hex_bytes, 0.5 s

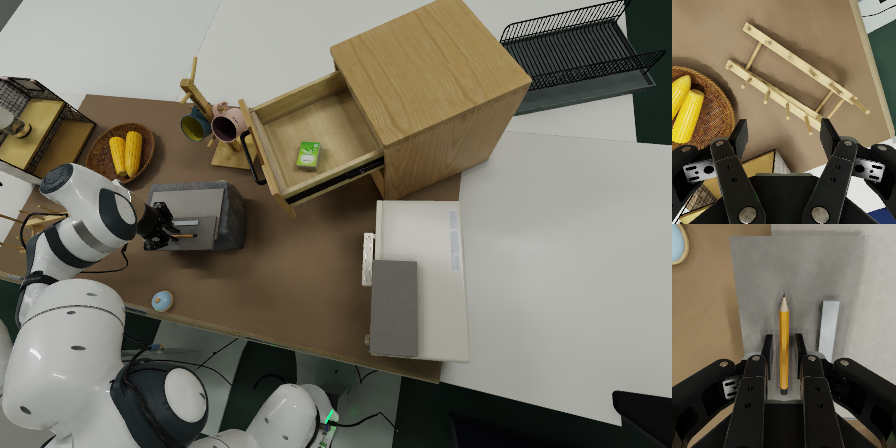R -580 773 274, 0 100 0, 2 0 100, 22. L -1035 619 363, 1 100 0, -64 0 -77, 70. Camera 921, -14 93 34, 99 15 0

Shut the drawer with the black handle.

62894B4F874B7D86FABFD800800800800800800334
